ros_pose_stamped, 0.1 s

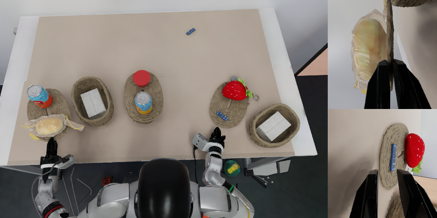R 268 -212 35, 88 -19 -44, 40 -22 89, 22. L 199 417 107, 99 10 2, 2 2 -100, 6. Camera -1 7 949, 37 0 -93, 2 -100 1
right_pose: {position: {x: 0.2679, y: -0.2124, z: 0.0348}, orientation: {x: 0.694, y: 0.487, z: 0.359, w: 0.390}}
right_gripper: {position: 0.0221}
left_pose: {position: {x: 0.1990, y: 0.4169, z: 0.1068}, orientation: {x: -0.515, y: 0.473, z: -0.475, w: 0.534}}
left_gripper: {position: 0.0061}

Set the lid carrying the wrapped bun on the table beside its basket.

right_pose: {position: {x: 0.2680, y: -0.2124, z: 0.0349}, orientation: {x: 0.694, y: 0.487, z: 0.359, w: 0.390}}
right_gripper: {position: 0.0228}
left_pose: {position: {x: 0.1839, y: 0.4416, z: 0.0755}, orientation: {x: -0.550, y: 0.473, z: -0.455, w: 0.516}}
left_gripper: {position: 0.0000}
